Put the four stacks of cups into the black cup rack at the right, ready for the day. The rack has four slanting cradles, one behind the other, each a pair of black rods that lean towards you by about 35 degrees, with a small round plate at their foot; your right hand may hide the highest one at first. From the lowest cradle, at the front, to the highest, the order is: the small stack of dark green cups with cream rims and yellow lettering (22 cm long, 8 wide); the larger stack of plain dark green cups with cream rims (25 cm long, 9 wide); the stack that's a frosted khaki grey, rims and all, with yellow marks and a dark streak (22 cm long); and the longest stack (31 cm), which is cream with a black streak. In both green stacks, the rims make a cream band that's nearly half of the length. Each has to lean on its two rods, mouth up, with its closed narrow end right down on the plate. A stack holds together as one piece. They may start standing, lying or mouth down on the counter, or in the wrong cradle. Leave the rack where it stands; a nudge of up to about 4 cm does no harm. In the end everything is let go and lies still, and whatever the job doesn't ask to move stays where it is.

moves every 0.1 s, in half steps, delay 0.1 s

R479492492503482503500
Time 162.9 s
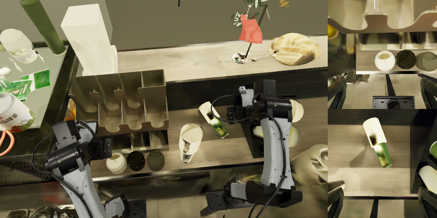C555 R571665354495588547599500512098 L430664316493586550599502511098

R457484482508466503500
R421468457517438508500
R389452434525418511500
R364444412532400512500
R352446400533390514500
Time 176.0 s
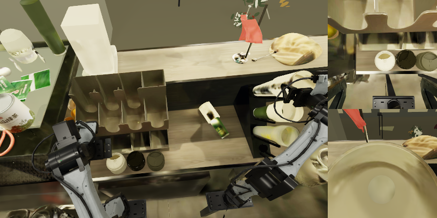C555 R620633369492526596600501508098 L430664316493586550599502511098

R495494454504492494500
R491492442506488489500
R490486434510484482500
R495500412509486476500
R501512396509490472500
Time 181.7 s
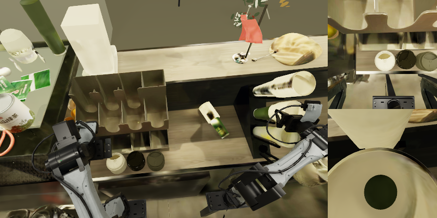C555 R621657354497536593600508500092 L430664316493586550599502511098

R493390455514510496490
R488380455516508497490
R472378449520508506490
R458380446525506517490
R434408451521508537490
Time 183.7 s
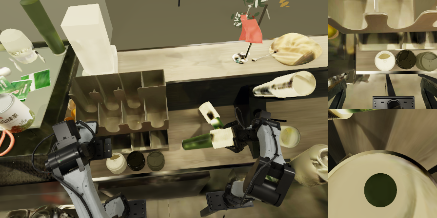C555 R565709348439575525523547415092 L430664316493586550599502511098

R456594505468508530490
R469570510487506524490
R481538511501504517490
R489532509504502509490
R494516505504500505490
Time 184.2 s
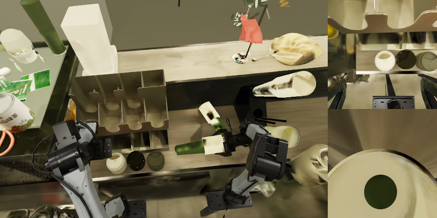C555 R559730349429570513514532406092 L430664316493586550599502511098

R495506504
R497502503503498501514
R497500503504498500507
R497500503504498500506
R497500503
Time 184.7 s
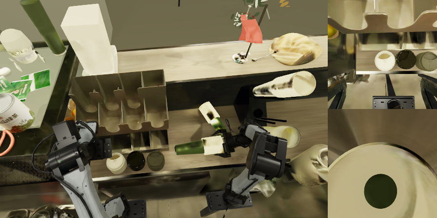C555 R558731349429569513513532406098 L430664316493586550599502511098

hold
hold
hold
hold
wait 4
R502488499
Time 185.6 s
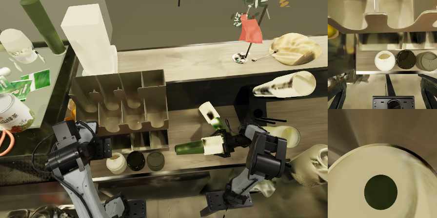C555 R558731349429569514514532406098 L430664316493586550599502511098

R505480498504500500500
R510470498
R514462496
R518454496507498497500
R527444501511500495500
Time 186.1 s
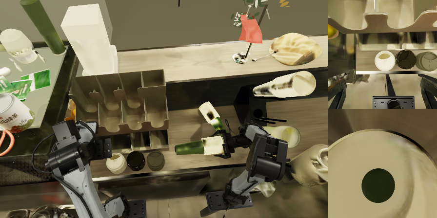C555 R557728346428568511515531406098 L430664316493586550599502511098

R542426496518492485500
R554410489522486477500
R562400476545468458500
R565396468564452442500
R571400459581440431500
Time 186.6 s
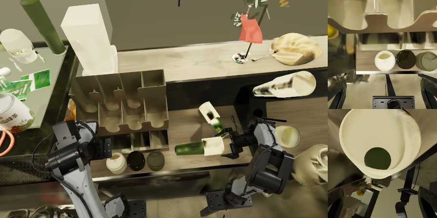C555 R562712340432572512526539412098 L430664316493586550599502511098

R579406457589436425500
R590418452590438418500
R597422452590440413500
R606426452582448410500
R610428457574454407500
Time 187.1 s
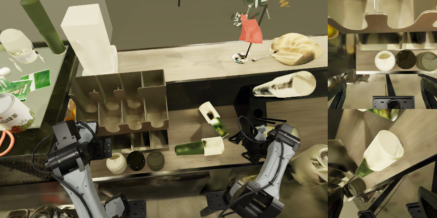C555 R576693330460582542569557455098 L430664316493586550599502511098

R619428462572464406500
R622424464572470406500
R632416467575478404500
R640406470579482403500
R632412477577490423500
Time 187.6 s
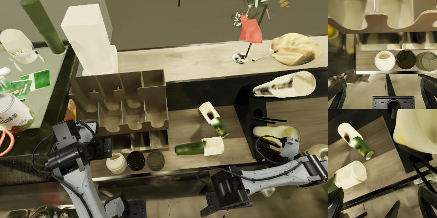C555 R605680319502563577596521480098 L430664316493586550599502511098

R622424482572498445500
R583440504560502488500
R550448523548502520500
R522464538531500525500
R510482546517500519500
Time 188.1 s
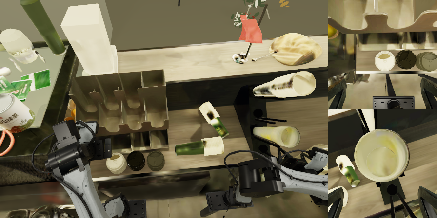C555 R621675319504533594597523488098 L430664316493586550599502511098

R504488538508500503500
R495492527504502500500
R497494512
R494494505502504510500
R496496502503502512500
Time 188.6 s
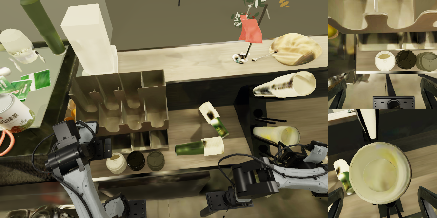C555 R622674325505531595598516490098 L430664316493586550599502511098

R498496501503502507500
R498496501502502505500
R498496501502502505500
R498496501
R498496501
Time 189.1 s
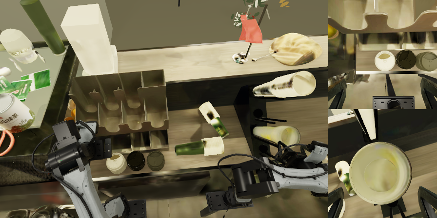C555 R622674325505531595597519489098 L430664316493586550599502511098

hold
hold
hold
hold
R499504507501500506500
R499508512499502512500
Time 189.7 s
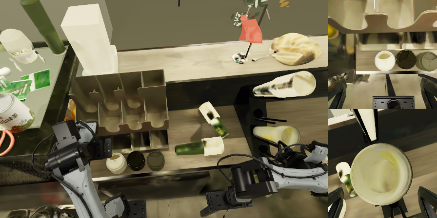C555 R622674325505530595597520489098 L430664316493586550599502511098

R497510519499502513500
R499510522499502512500
R499512522497504512500
R501516522495504513500
R502520523493506514500
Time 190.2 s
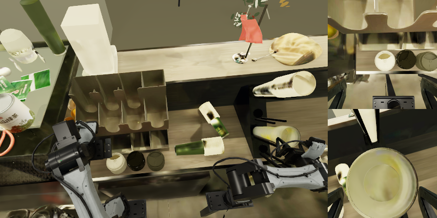C555 R622674330504528596598519491098 L430664316493586550599502511098

R504522524492506512500
R505524526492506512500
R505522526493506510500
R506520524494506507500
R506516519494506505500
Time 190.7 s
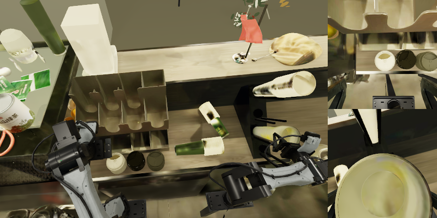C555 R622676336503528596598518492098 L430664316493586550599502511098

R506514508494506505500
R505512502494506505500
R506512499495506502500
R506512499495504502500
R506510499495504502500
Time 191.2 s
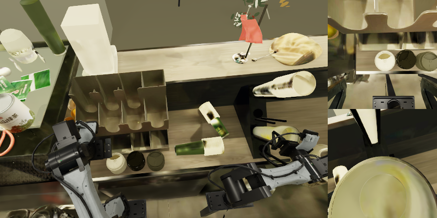C555 R622677338503528596598519491098 L430664316493586550599502511098

R505510498495504502500
R505510498496504502500
R505506498
R504506498
hold
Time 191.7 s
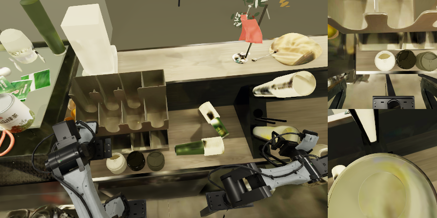C555 R622678338504530595598520490098 L430664316493586550599502511098

hold
hold
hold
hold
R500498500500500500469
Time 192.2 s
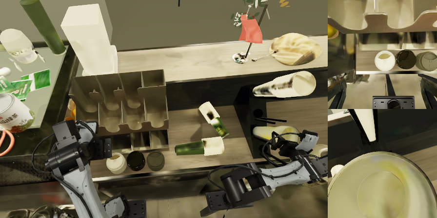C555 R622678338504530595598519489098 L430664316493586550599502511098

R500498500500500500469
R500498500500500500478
R500498500500500500478
R500498500500500500478
R504484494499508507490
R508468490497516512490
R511446480496522515490
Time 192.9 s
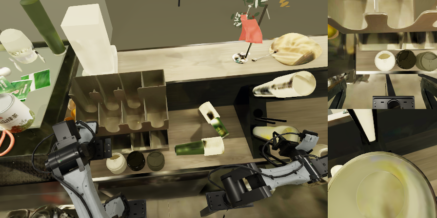C555 R622678338505531595597521488090 L430664316493586550599502511098

R510422474497526512490
R516410462500530511490
R520400456501532508490
R518392452501534506490
R515388451500532504490
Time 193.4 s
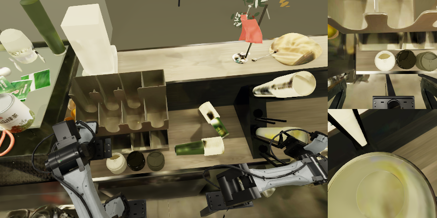C555 R625670332517538591588535469090 L430664316493586550599502511098

R509376448501534497490
R506370445500534491490
R494356448504528485490
R482342455508524479490
R477348484515504471490
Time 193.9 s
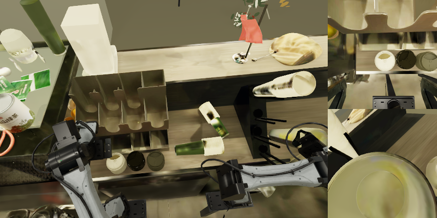C555 R627650320536542583576538447090 L430664316493586550599502511098

R475364509520488471490
R474402540521466473490
R474426560520454471490
R474448564516452473490
R473462561513456475490
